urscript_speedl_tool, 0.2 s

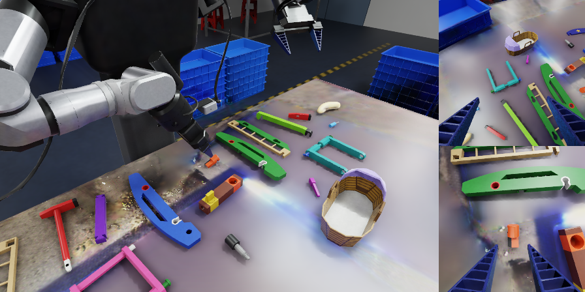R -39 487 623, 44 83 33, 60 0 -80, 47. L 264 257 839, 24 58 -78, -96 1 -29, 103. Camera 550, 0 60 80, 100 0 0

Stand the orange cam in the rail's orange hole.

speedl(in_tool([0.000, 0.002, 0.094, -0.07, -0.07, -0.06]), a=5) # right
rq_move(136) # right
speedl(in_tool([0.000, 0.000, 0.000, 0.00, 0.00, 0.00]), a=5) # left
rq_move(0) # left
